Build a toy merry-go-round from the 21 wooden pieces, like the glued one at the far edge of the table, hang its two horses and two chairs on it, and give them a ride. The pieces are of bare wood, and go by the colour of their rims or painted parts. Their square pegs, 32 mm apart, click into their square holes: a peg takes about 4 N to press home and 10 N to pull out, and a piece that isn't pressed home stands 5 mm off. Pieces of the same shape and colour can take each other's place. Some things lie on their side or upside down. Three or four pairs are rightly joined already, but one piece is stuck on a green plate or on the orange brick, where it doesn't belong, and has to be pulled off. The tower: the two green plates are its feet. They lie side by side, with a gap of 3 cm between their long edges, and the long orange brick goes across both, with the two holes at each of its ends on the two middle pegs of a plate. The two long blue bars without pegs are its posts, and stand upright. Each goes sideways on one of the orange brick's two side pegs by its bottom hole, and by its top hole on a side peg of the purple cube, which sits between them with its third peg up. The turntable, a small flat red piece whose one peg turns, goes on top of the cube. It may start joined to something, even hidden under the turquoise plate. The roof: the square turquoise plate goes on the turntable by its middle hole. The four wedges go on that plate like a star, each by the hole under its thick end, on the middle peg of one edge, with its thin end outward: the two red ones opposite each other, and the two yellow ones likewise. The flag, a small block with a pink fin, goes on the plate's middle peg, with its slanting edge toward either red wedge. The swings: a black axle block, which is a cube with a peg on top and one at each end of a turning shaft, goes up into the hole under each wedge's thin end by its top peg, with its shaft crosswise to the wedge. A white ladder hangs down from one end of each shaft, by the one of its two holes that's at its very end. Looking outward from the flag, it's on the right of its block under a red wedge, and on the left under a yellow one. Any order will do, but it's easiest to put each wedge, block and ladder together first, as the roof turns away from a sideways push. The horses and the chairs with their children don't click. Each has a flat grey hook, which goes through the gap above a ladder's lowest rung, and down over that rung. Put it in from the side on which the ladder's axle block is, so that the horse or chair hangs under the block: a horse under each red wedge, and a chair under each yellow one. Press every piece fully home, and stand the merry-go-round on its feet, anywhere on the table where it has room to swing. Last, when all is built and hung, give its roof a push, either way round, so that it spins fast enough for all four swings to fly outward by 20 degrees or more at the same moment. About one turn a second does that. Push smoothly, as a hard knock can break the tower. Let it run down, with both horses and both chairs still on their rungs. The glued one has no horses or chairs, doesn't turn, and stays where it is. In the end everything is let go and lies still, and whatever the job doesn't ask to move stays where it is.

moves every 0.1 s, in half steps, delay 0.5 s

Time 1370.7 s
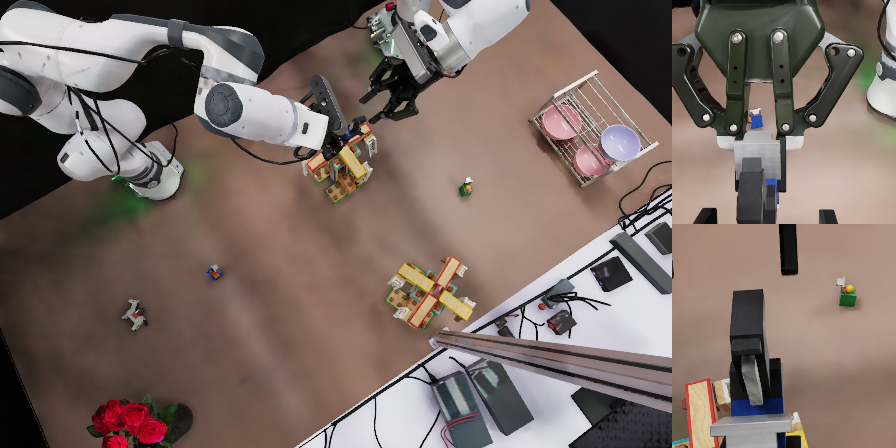C577 R500714352555580523536502407023e348663369 L512700360427560469462500592049e563663502

L479508470
L479506472
L481506471
L482504473
L485502474
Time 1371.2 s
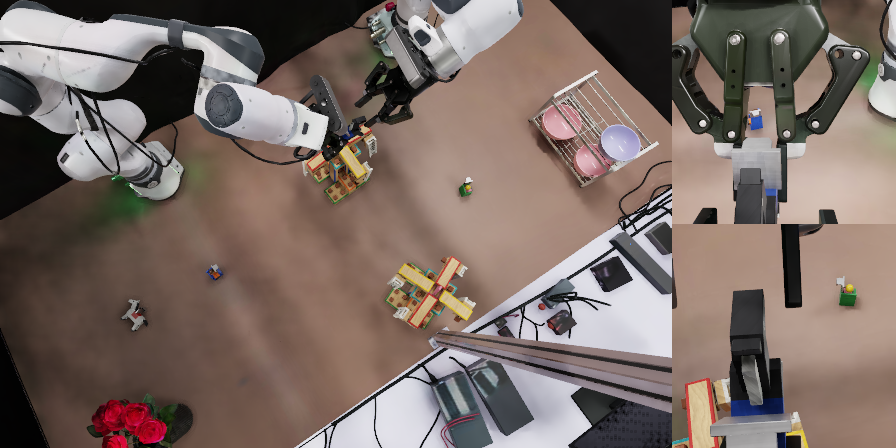C577 R500714352555581523536502407023e348663369 L510701359427560469461500592049e563663500

L487500475
L487500475
L488500477
L489500479
L491500482
